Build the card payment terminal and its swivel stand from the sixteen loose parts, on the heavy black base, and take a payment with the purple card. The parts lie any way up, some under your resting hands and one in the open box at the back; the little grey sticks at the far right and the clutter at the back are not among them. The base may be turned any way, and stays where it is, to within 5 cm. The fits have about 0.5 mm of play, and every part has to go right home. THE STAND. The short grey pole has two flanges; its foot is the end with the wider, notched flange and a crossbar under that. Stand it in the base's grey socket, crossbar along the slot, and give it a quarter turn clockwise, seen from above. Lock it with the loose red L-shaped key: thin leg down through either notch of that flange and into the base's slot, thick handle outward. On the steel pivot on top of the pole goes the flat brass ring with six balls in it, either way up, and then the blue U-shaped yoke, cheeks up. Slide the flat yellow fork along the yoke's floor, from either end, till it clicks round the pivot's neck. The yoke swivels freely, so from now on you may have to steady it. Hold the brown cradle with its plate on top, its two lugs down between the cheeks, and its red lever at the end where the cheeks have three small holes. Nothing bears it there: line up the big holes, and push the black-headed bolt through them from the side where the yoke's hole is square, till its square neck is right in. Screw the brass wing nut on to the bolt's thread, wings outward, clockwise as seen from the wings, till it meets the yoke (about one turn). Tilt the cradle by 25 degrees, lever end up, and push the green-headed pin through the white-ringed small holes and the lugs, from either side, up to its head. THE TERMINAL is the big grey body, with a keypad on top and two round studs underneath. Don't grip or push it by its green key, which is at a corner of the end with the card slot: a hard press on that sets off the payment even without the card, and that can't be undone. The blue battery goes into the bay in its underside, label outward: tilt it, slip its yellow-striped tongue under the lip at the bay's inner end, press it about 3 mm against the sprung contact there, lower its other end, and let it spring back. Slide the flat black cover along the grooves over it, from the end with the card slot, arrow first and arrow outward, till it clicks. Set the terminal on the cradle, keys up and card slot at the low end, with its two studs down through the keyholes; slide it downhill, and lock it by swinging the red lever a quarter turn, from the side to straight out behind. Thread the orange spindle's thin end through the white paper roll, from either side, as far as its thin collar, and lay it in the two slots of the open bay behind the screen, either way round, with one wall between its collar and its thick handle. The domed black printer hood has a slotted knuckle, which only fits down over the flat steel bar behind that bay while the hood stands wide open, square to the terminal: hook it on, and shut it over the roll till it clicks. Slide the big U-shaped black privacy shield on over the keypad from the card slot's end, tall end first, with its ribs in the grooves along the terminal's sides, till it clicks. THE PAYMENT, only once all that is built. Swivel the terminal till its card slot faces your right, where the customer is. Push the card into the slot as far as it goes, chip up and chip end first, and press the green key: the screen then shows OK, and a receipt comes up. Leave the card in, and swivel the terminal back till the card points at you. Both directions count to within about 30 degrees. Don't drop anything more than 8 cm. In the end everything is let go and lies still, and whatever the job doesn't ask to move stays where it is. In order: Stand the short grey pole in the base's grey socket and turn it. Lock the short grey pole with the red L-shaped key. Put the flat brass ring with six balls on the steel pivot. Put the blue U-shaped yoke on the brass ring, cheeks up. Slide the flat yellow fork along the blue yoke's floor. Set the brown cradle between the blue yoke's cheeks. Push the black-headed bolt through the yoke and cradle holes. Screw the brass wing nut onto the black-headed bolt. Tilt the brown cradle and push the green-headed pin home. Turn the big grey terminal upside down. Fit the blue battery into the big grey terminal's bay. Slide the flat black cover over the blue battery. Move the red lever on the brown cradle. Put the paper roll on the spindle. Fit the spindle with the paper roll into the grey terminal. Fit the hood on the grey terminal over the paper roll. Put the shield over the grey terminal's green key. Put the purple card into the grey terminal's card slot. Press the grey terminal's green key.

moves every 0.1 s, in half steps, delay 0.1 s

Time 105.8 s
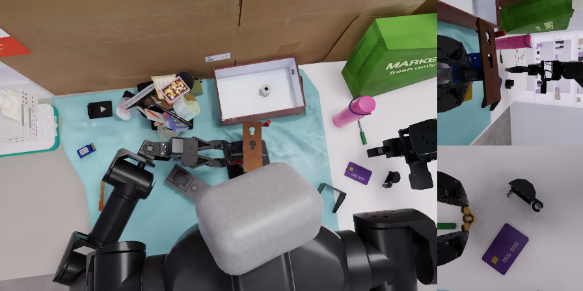C581 R631768290496600503402497482037e645638241 L513737282596526499498501400022e419707204

R422466481523472529490
R424474479521474529490
R439482485517480524490
R455486491514486518490
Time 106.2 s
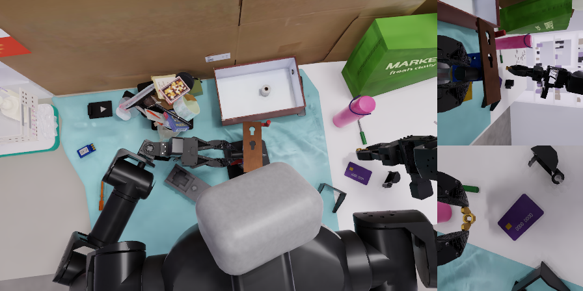C581 R616761289474595517409482463037e644625237 L513737282596526499498501400022e419707204

R448482494518484520490
R434476494521480527490
R425476487523476531490e500500502
R419474489526472533490e503514506
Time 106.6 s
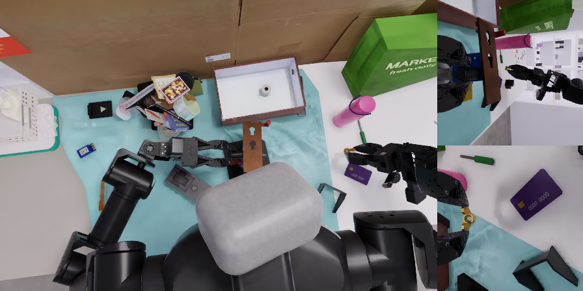C581 R604757288455586526419473448037e644623235 L513737282596526499498501400022e419707204

R425480485523474529490
R433484486521478527490
R446484494520482522490
R460488493514486518490
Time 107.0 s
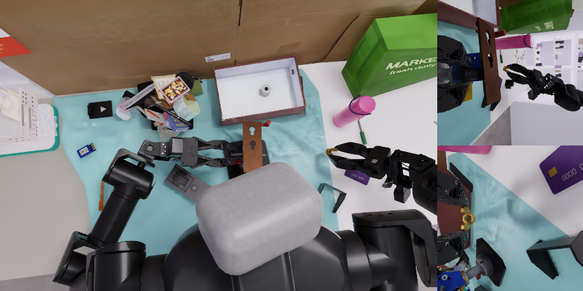C581 R588752287434569529436469430037e645628236 L513737282596526499498501400022e419707204

R452484497516484520490
R438480497521480525490
R444482496520480522490
R456486497516484518490
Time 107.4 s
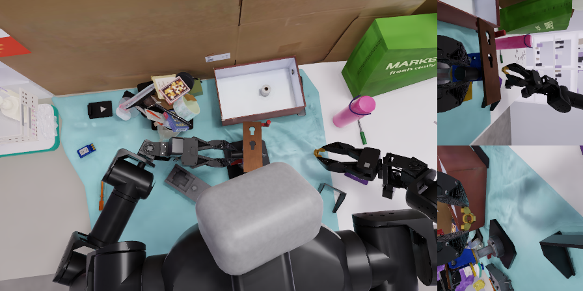C581 R577748285421554528451470418037e646637236 L513737282596526499498501400022e419707204

R452484501518484520490
R442480497519482524490
R444480498520482522490
R448482500520482520490
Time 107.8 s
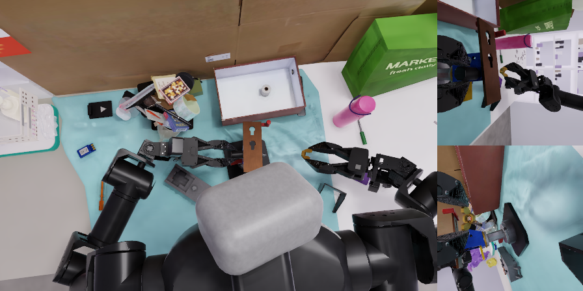C581 R566745284410538523466474410037e645648237 L513737282596526499498501400022e419707204

R451482502520482520490
R453482505520484520490
R439478503523480525490
R424472499527476531490
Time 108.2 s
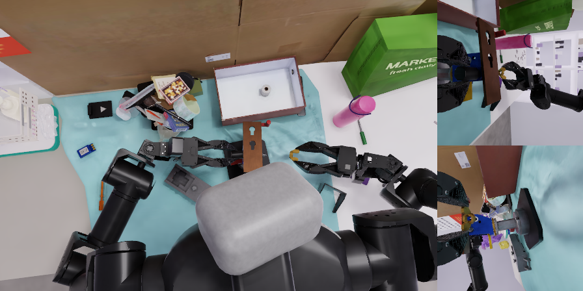C581 R555741282403521515482482403037e643661238 L513737282596526499498501400022e419707204

R425472502527476531490
R437478503525480527490
R467486508515490514490e474548497
R491494509506498503490e493516491
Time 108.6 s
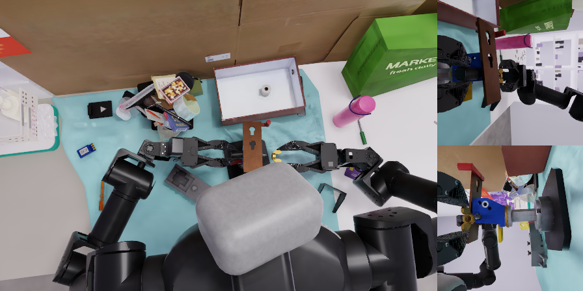C581 R542737281400500501499496400037e636677240 L513737282596526499498501400022e419707204

R503498506
hold
R500496502
R500496502
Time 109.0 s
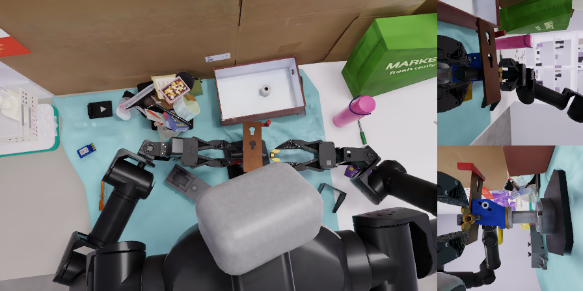C581 R541737282400500501499497400037e635679239 L513737282596526499498501400022e419707204

hold
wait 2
R492504501
R484508502496500498490
R488506501
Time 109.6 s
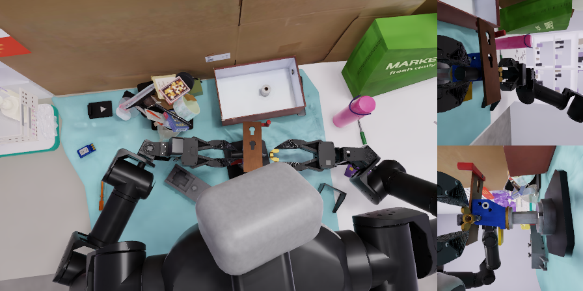C581 R540737282400500501499497400037e635679239 L513737282596526499498501400022e419707204

R496498502
hold
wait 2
R496500500
R494502499
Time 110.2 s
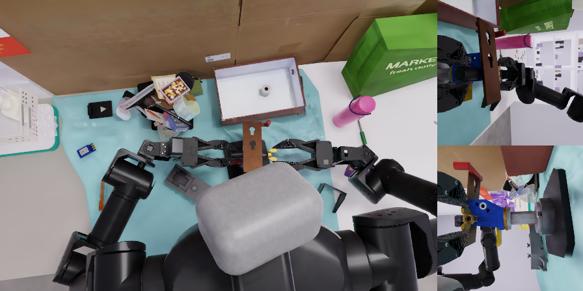C581 R539737282400501501499496400037e635679240 L513737282596526499498501400022e419707204

R492500499
R494500499
R492500499
R492500499
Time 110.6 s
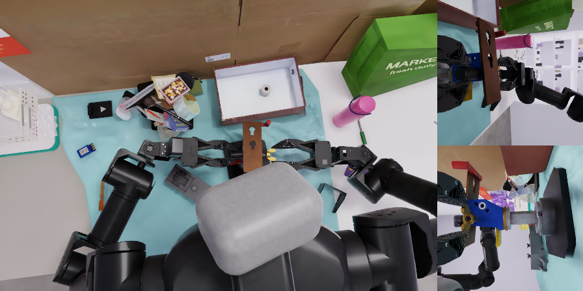C581 R538737282400501501499496400037e635679240 L513737282596526499498501400022e419707204

R490500499
R494500499
R492500499
R492500499
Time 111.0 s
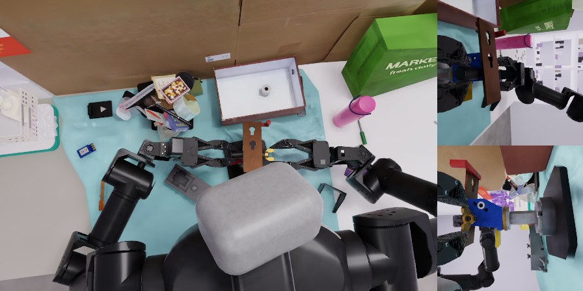C581 R537737282400501501499496400037e635679240 L513737282596526499498501400022e419707204

R490500499
R494500499
R492500499
R500500500
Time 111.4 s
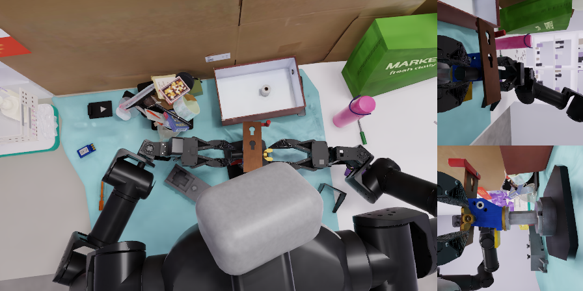C581 R536737282400501501499496400037e635679240 L513737282596526499498501400022e419707204

hold
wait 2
R498500500460500499490
R498500500419500501490
R498496498405500501490
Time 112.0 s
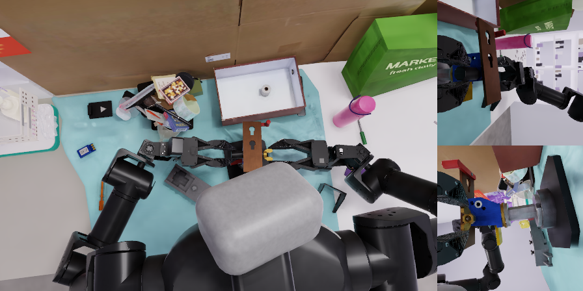C581 R536738282400501500500477403037e636677241 L513737282596526499498501400022e419707204

R498494496407500501490
R498492496407498501490
R496492498407498501490
R492492499407498501490
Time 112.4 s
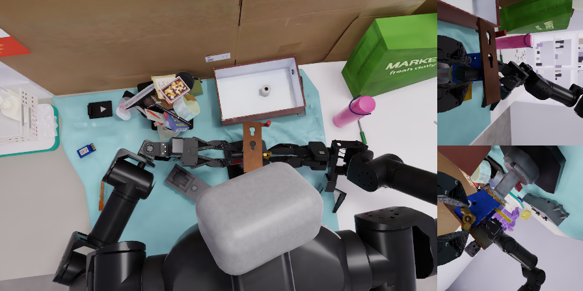C581 R536738282400500500500419441037e639670243 L513737282596526499498501400022e419707204

R492492499409498502490
R494494501409498502490
R496494502407500501490e480532518
R496496502407500501490e474540517
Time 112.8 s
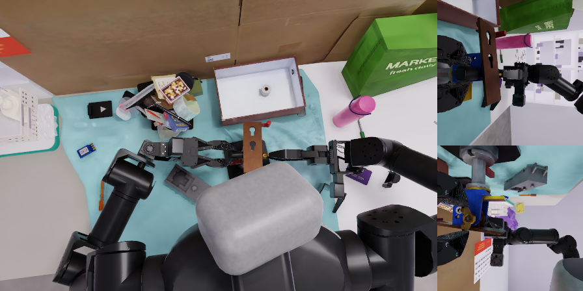C581 R536738282400501500499400506037e637671247 L513737282596526498498501400022e419707204

R496496504407500503490
R498498504407500503490
R498500504407500503490
R498500502405500501490
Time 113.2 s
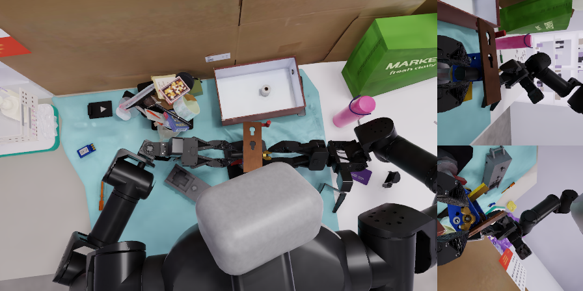C581 R535737282400500500500427568037e631678252 L513737282596526499498501400022e419707204

R500500502401500501490
R500500500391500502490
R502500500379500502490
R504500498367500503490
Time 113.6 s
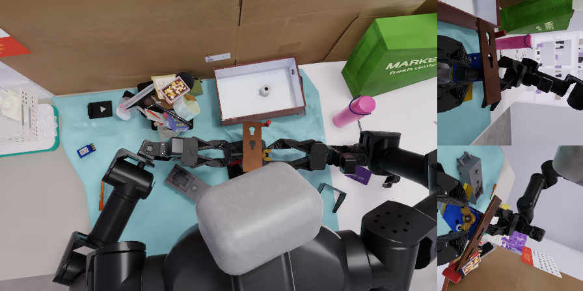C581 R535738282400500500500469595037e629679256 L513737282596526499499501400022e419707204

R509500495353500503490e538444488
R511498489343500504490e545436477 L502500496
R514488483338500508490e543436477 L504500496
R514472481346498511490e537440480 L502500496
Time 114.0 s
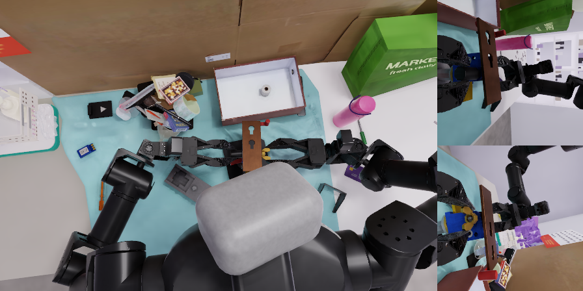C581 R534739283400502499500535594038e633672256 L513737283596526499499501400022e419707204

R508464485366498509490e525450489 L500502496
R501466492387496505490 L496504500
R496474500399494503490 L494504503
R491482505407496501490 L493502507
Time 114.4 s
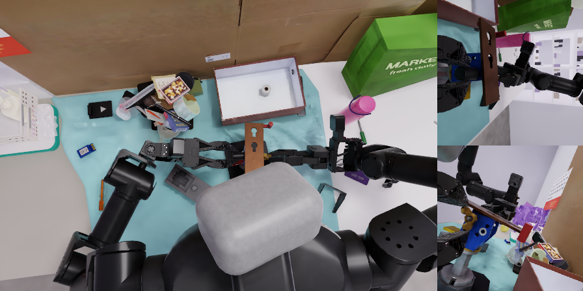C581 R536738280400500498500595530038e636664256 L514737281597525498498501400022e419707203

R491490509410498498490 L493502507
R489496511408500495490 L493502507
R489500509408500497490e471532527 L495500506
R491500505407500499490e467542522
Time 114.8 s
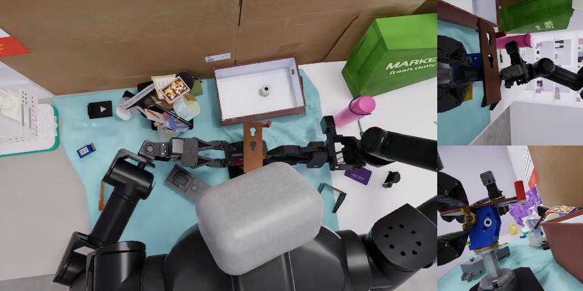C581 R534737281400502497503592462038e632665262 L513737282597526498498501400022e419707203

R495502506408502497490
R495502506448500498490
R500504502486500500490
R500502502
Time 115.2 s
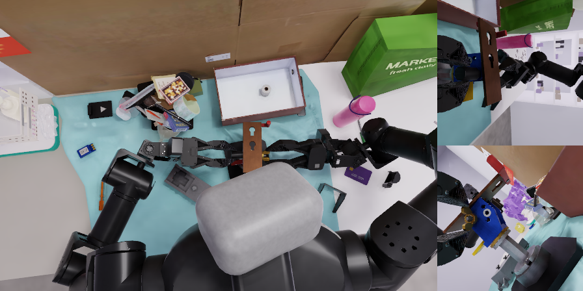C581 R534737281400501496503563422038e627671266 L513737282596526498498501400022e419707203

R500500500
hold
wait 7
R500500500500500500515
R500500500500500500515
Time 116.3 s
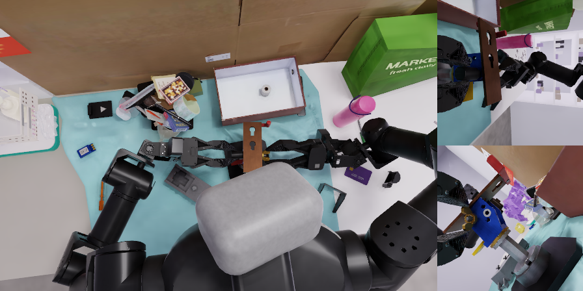C581 R534737281400501497503563422038e627671266 L513737282596526499498501400022e419707203

R500500500500500500513
R500500500500500500506
hold
hold
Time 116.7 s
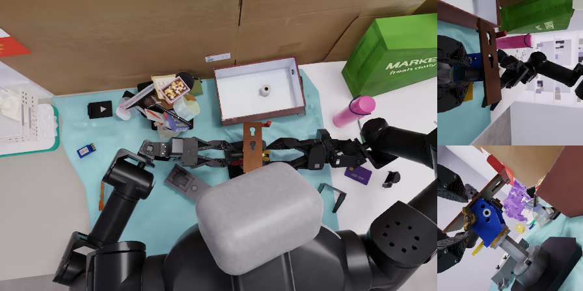C581 R534737281400501497503563423051e628671266 L513737282596526499498501400022e419707203

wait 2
R500500500540500503500
R500500500580500503500
R498488502594500505500
R498486500594498507500
R498488496594498507500
